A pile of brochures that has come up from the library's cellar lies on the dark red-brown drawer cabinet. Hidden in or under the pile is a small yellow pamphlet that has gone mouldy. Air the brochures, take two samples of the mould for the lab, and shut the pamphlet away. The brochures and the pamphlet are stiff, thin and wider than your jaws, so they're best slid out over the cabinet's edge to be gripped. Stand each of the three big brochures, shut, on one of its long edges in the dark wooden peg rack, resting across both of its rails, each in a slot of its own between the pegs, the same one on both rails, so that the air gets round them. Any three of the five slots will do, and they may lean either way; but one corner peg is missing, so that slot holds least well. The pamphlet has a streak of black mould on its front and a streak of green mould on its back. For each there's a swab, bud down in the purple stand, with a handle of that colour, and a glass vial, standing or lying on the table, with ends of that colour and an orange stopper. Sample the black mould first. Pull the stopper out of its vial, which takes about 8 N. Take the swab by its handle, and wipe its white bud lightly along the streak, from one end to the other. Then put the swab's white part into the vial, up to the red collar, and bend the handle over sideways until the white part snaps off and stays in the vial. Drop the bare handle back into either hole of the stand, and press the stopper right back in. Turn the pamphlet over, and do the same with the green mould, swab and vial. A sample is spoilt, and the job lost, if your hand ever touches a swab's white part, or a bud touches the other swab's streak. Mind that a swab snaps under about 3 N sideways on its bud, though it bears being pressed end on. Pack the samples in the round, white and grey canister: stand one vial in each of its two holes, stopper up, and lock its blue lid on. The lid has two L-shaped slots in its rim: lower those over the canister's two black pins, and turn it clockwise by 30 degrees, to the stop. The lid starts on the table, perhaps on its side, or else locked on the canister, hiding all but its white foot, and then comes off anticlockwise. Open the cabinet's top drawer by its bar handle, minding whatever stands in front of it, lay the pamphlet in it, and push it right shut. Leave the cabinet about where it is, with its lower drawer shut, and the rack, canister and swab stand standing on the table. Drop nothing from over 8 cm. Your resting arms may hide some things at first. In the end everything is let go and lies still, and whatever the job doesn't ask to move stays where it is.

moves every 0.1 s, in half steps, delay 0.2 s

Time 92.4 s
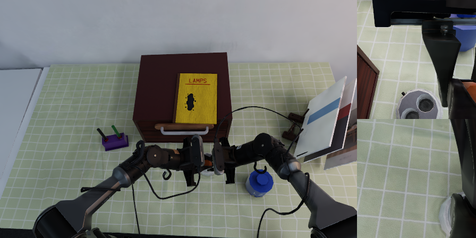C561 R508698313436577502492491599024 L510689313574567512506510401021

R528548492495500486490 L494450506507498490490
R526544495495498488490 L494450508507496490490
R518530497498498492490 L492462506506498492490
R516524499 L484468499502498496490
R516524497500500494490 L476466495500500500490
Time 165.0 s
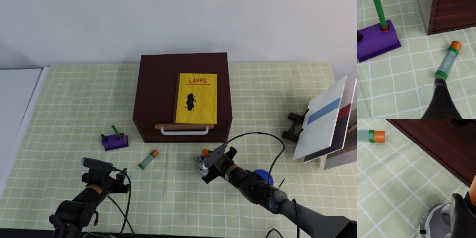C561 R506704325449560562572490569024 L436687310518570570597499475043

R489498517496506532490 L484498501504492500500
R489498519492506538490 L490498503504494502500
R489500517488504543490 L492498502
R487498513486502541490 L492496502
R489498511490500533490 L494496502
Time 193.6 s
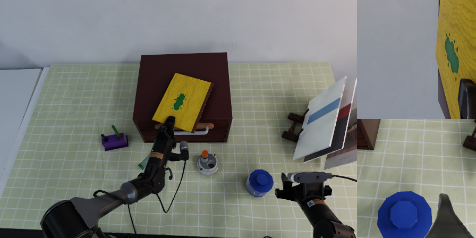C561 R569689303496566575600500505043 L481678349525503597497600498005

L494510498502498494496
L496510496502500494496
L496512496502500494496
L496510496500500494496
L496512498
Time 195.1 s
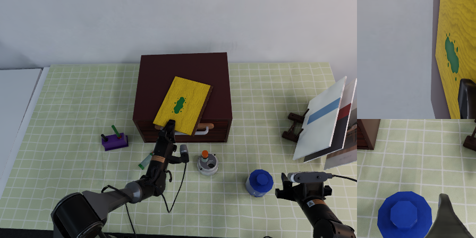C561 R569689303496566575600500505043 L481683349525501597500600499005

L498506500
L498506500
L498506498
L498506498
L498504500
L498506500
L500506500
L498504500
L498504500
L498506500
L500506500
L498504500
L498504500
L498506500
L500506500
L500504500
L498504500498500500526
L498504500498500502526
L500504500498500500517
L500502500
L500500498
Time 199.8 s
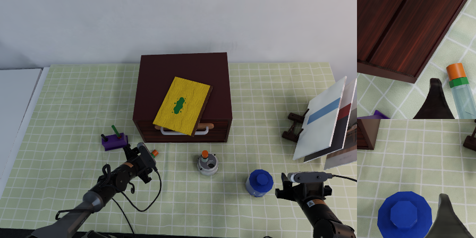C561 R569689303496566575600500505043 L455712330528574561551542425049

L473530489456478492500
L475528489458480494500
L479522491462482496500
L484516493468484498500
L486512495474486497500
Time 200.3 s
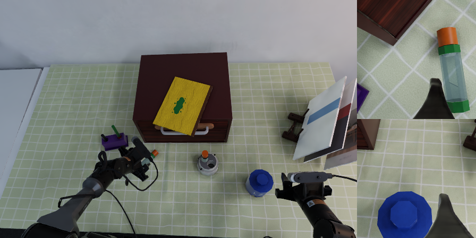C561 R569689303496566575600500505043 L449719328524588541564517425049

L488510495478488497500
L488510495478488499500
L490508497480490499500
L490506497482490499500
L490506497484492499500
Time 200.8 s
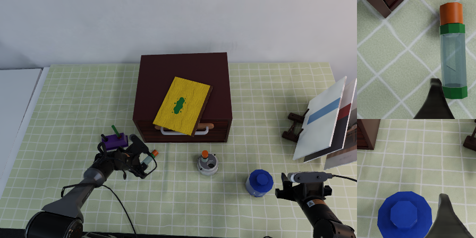C561 R569689303496566575600500505043 L447723327521594527570505429049

L494502498490494499500
L496498500494496498500
L498496500
L500496502
L500496502
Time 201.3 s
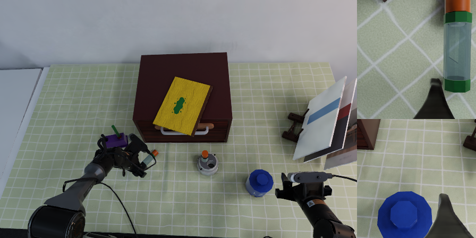C561 R569689303496566575600500505043 L445724326520596521572500431049

L500496500
L500494500
L500494502
L500494500
L500494500
L500494500
L500494500
L500494500
L500496502
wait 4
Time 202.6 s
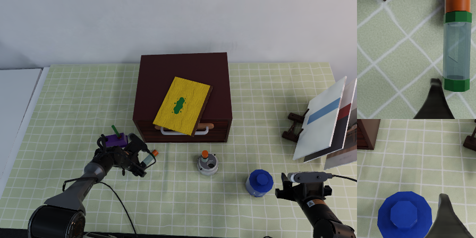C561 R569689303496566575600500505043 L445724326520596520573499431049

L500502502
L502508502
L506520506
L509528510
L513536513
L515540513
L517542509502500498500
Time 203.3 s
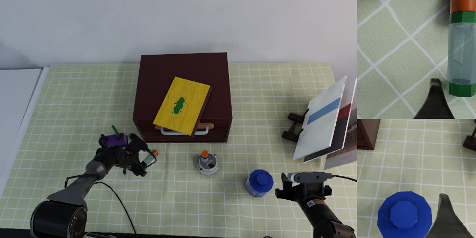C561 R569689303496566575600500505044 L445727328520596519574498433049

L514540507
L512530503
L510522501
L508514498
L506510496
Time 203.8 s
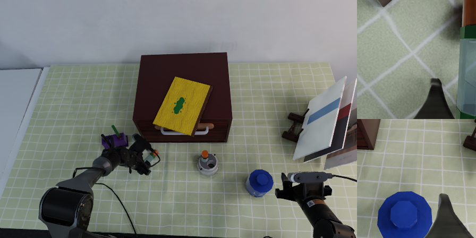C561 R569689303496566575600500505044 L447734330520596520575498433049

L504506494500502500460
L504506494500502500460
L504506494500502500465
L504506494500502500477
L504506494500500500477
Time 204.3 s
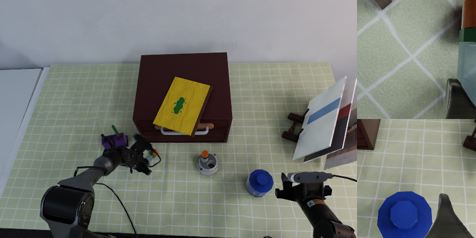C561 R569689303496566575600500505044 L448734331521596520575498433024

L504506494500500500477
L504506494
L504506494
L502494494
L500482494
L502462492502502502490
L502440492504504504490
L510432491512510507490
L520434495523512509490
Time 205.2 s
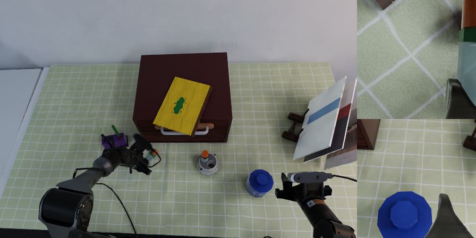C561 R569689303496566575600500505044 L448732330520596521575498434024

R494500500502498500506 L532442494535516508490
R488498501506494498506 L539450490540516508490
R474494501516486495500 L543454488544518502490
R462492502524482493500 L547452489548518497490
R452490503530478494500 L551448489547518487490
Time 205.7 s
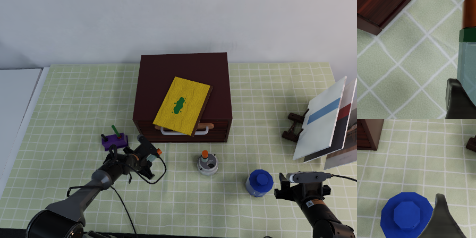C561 R568688303494564576600500508049 L453721327518592535568514428024

R448488503534476496500 L555446489545518481490
R444484503536474502500 L557444489541520476490
R440484503536472506500 L559442489538520472490
R430482500535470510500 L561440485536522468490
R422480498533466514500 L565438482536524466490
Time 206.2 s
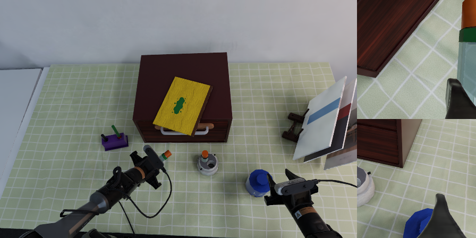C561 R557686304480548586597494525049 L464714323531577556560530426024

R420478500531466516500 L567436480534524464490
R422478502529468516500 L569434480530526462490
R420480502521468519500 L569434478524526461490
R416480501517466523500 L569434474518528459490
R414482499509462526500 L569436472512530457490
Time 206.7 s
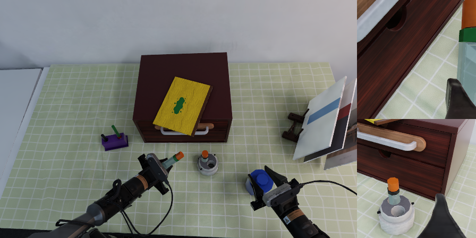C561 R541682304456526586589496546049 L476704320555555563556532423024

R414484495502458528500 L566438470504532458490
R415488489491456527500 L564446470498534462490
R421488488487456527500 L561450473492534464490
R447488491491470519500 L541460486495524474490
R456490492489472517500 L537460488493522478490
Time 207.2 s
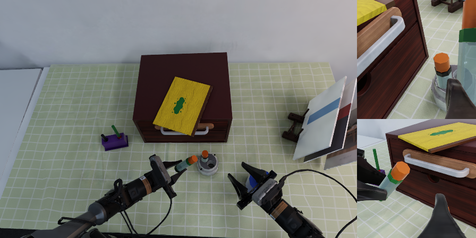C561 R525678305434513574575508566049 L490694314579535550546521413024

R460492494489474515500 L536462490493524480490
R460494494487474515500 L534464490491524482490
R465494492487476513500 L529466488493522484490
R472494494488480509500 L526472491493520486490
R478498495488482507500 L522474493495516490490
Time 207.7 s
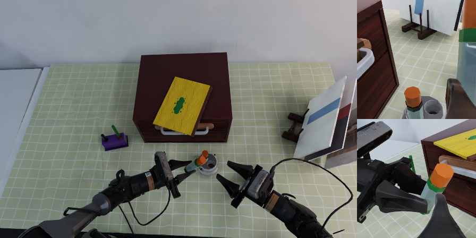C561 R517676304420510559560521577049 L497689311590527534533509406024

R480500495490484507500 L518476495495514490490
R482498495492486506500 L516478495496512492490
R482498495492486506500 L516478497496512492490
R484498495490486507500 L516478497498514492490
R488500495492490504500 L512482499500510494490
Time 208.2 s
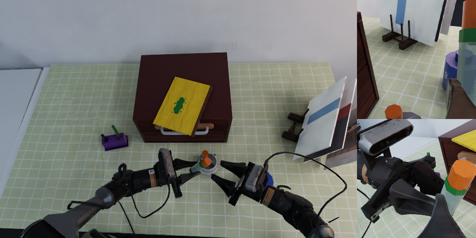C561 R513676304414510550551529581049 L501686309594523524524502403024

R492502494496494502500 L506486500500506494490
R496502496 L502488502
R496502496 L500488504
R498502496 L500490504
R496502496 L500490504
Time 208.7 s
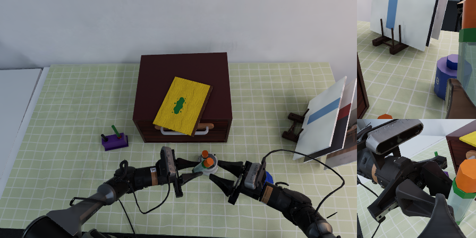C561 R511675304412510547547533582049 L503685308596521519519499402024

R496502496 L502490504
R496502496 L502490504
L502490504
L500490504
L500490504
L500492502
L500492502
L502492502
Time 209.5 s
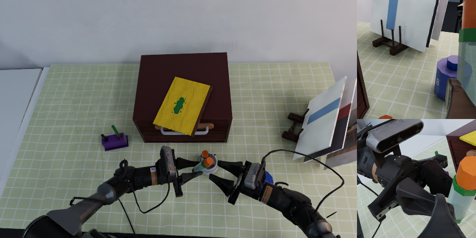C561 R511676304412510546547533582049 L503684308596521519519499402024

L502492502
L500492502
L500492504
L500492502
L500492502
L500494502
L500494502
L500494502
L500492502
L500494502
L500494502
L500494502
R498500502 L500494502
R494502504 L500494502
R486504509 L500494502
R481506515500502502500 L500496502
R477506521
R479508523502506502500
R485506521502508502500
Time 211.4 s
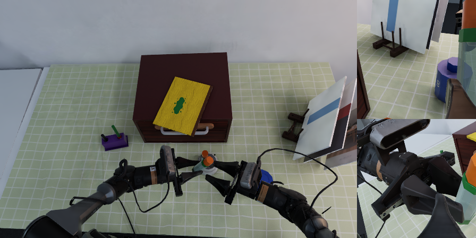C561 R508676304411509544544533583049 L503684309596520519519499402024

R487506519502506502500
R489504517500506500500
R489504517
R491504515
R493506514
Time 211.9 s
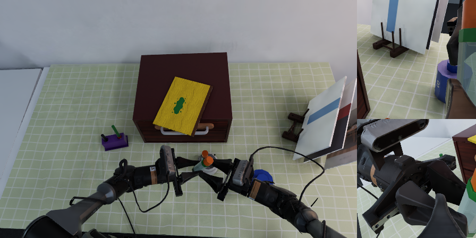C561 R503677307411508545545533583049 L503683309596520519519499402024

R493506512500506500500
R497506510
R501504510
R502504508500504500460
R502502506500502500460
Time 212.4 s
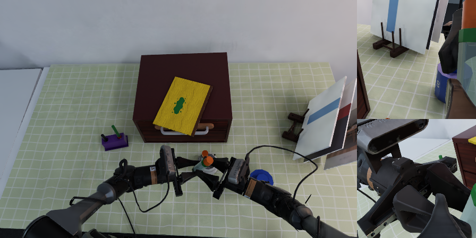C561 R501678308412507546546533583049 L503683309596520519519499402024

R502500504500502500466
R500498500500500500477
R500498500500500500477
R500498500500500500477
hold
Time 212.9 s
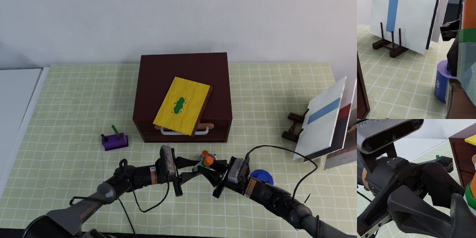C561 R502679309412508547547533582024 L503683309596520518519499402024

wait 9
L500500500500500502523
L500500500500500502523
L500500500500500500518
hold
hold
hold
hold
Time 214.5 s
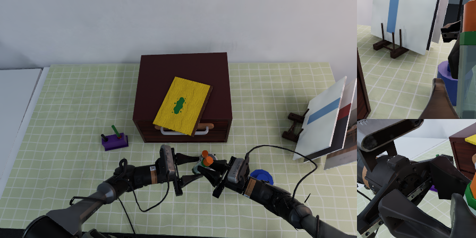C561 R501679309412508547547532582024 L503683309596520519519499402045

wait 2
L490500497
L482498495
L455494488500500502500
L433488480
R502502502502502498490 L431486478508496500500
R502504502506504494490 L439488477512492499500
R504508504513510485490 L463492484522484501500
R506512506521514475490 L481494489530480500500
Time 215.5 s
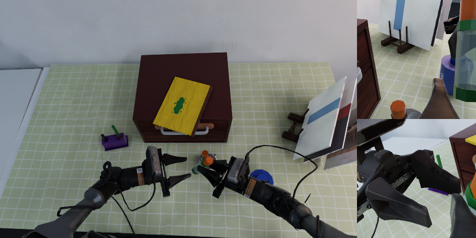C561 R501678309412508547547532582024 L492681308595520522522502403045

R508516508524518467490 L494498498536474504500
R510522507526518463490 L498498504536470508500
R513524509524518459490 L498498506535470514500
R513524509522516457490 L496498506533470516500
R513524509519512453490 L496500506527474523500
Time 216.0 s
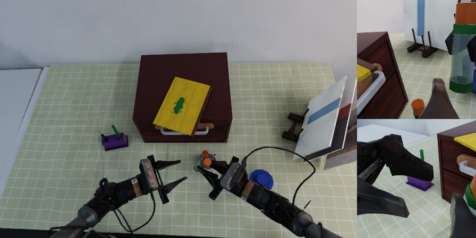C561 R502680310419515556558510581024 L490680306591515539535523409045

R511520509517510453490 L496502504521476525500
R511520509513506451490 L496502504512480527500
R510520507509502449490 L498498504506484530500
R510522507503496450490 L500492504494488530500
R510524505499492450490 L502494500486494533500
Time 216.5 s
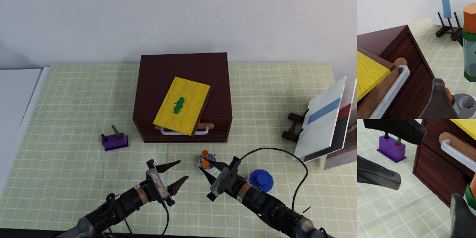C561 R504684311430533564561480577024 L490681307580522556543545422045

R510524505493490452490 L504496496476500533500
R510524505493488450490 L506496494472504532500
R512526505489482451490 L506496494467510528500
R512532505485480453490 L508500492463514524500
R510536503480474459490 L510504491463520514500
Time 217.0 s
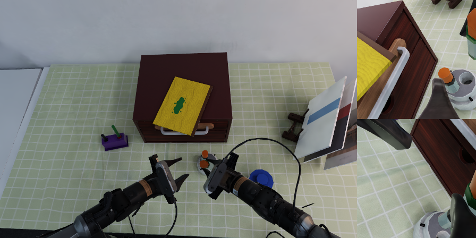C561 R506687312441555559547464580024 L490680308570546555535544418045

R508534502476472463490 L509504489462522504500
R508534502472466471490 L509502489465526492500
R508532500469464480490 L511498489467528482500
R506530498469462492490 L516494491473528477500
R504528496470460500490 L520490493477526475500
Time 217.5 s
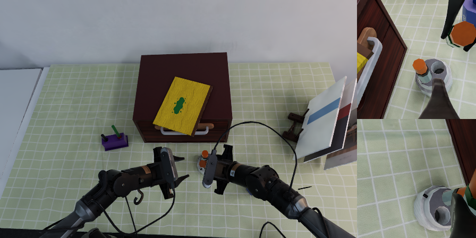C561 R508692313449576540522467592024 L491680308572561532522523405045

R502524496470460508490 L534490500483522487500
R502520496475464513490 L544490506488520499500
R500514496481474511490 L534492506492514502500
R500510496488484509490 L532496502494508508500
R498508496490490507490 L530500500497506512500
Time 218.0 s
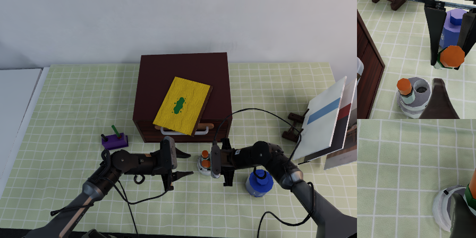C561 R509696313441580512499485599024 L496679310581557514511509401045

R500508496492492504490 L528502502499504514500
R500508496492494504490 L524502503499504514500
R500508496492494504490 L520502503499502512500
R500508498494496502490 L516502503500502508500
R500506498494496502490 L516502503500502508500
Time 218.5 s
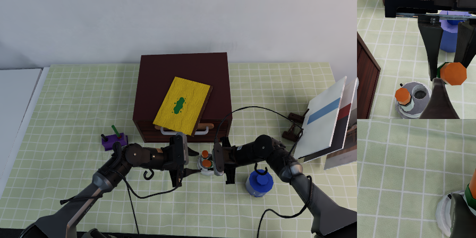C561 R509696313437578506494488599024 L502679311577563510507509401045

R500506498 L516500503500500508500
R500506498 L518500505500500508500
R500506496 L512500503
R500506496 L508500502
R500506496 L504500500
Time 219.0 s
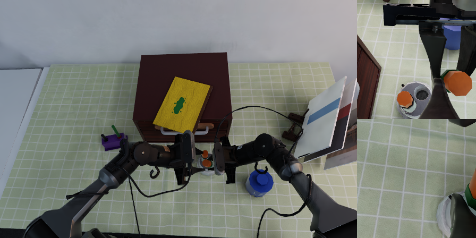C561 R509696314436577504493488599024 L504679312573568510505509401045

R500506498 L504500498
R500506498
R500506498
R500504498
R500504498
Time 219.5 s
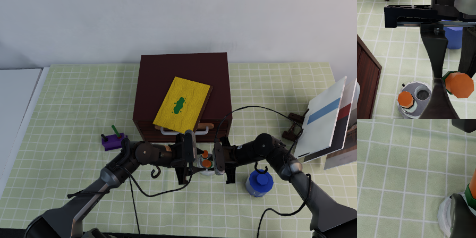C561 R509696313436577504492489599024 L505679312572568510506509401045

R500504498
R500504498
R502504498
R502504498
hold
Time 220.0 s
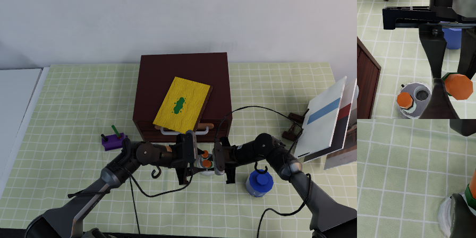C561 R509696313436577503492489599024 L505679312572568510505509401045

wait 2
L502504500
L504508502
L510518503
L514528503500500498500
L518536503
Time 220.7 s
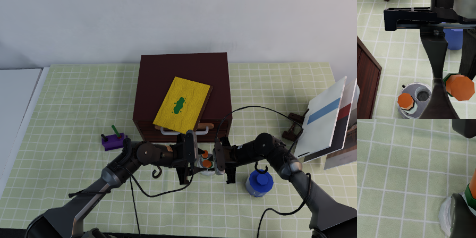C561 R509697313436577503492490599024 L506680312572568511506509401045

L518542501498500496500
L516536499
L512528497
L506516496
L502512496
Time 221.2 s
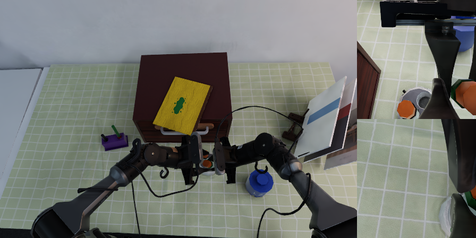C561 R509697313436577502492490599024 L509686314573567511506510401045

L500508496498500498460
L500508494498500498460
L498508494498500500469
L496508496498500500479
L496508496498500500479
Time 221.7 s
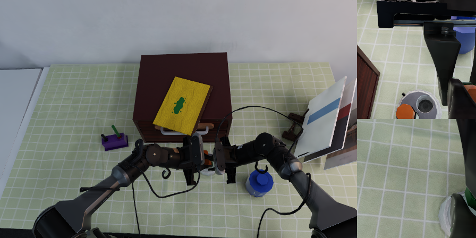C561 R509697313436577503492490599024 L510687314574566511506510401021

L498506496498500500479
L496506496
L496506496
R500502500 L498504496
R502506500500500498490 L498500498
R508514498500500494490 L496492500502500498490
R512522497498500492490 L496484502504500496490
R518528497497500490490 L496476504506500494490
R522536497495502488490 L496468506506500494490
R522540495495500488490 L496466506506498492490
R524542495495500488490 L496460506506498492490
R526544495495500486490 L494458506508498492490
R528548496495502486490 L494454508507498490490
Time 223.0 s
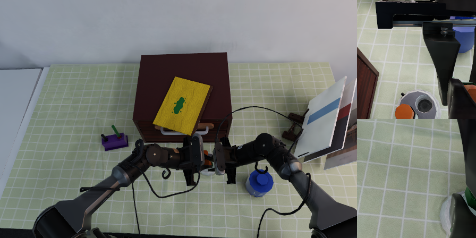C561 R509697313436577502492490599024 L510687313574566511506510401021

R528548498495502486490 L492450508509498489490
R522536499497500490490 L492456508508496492490
R514518507502502494490 L492470502504498494490
R513514509504502496490 L490474501
R513514509504502496490 L480472495
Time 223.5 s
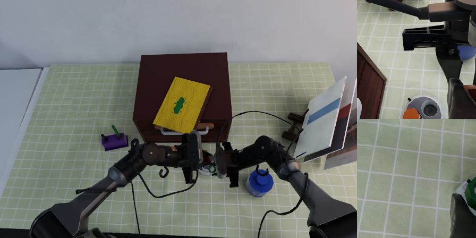C561 R512704311441581499491495599024 L510682314576564513507513401021

R513514509 L469468490500500500490
R509508510 L455466480496502504490
R507504510 L443466475494502508490
R501496510 L437480479491496511490
R497490512504502502490 L433492486489490511490
